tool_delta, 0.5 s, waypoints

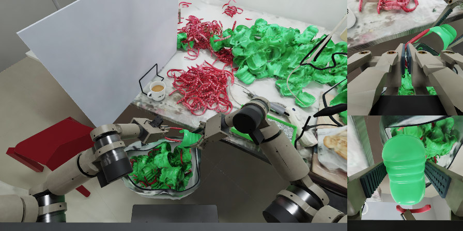R 80 649 294, -50 86 8, -19 -2 -98, 58. L -35 591 314, 42 79 45, 73 1 -68, 3. Base. Head 0 58. Camera 672, -1 84 54, 100 1 0

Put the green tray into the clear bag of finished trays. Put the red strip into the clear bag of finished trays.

R499510527501500503459 L476527504500500500497 B500500500 E500499
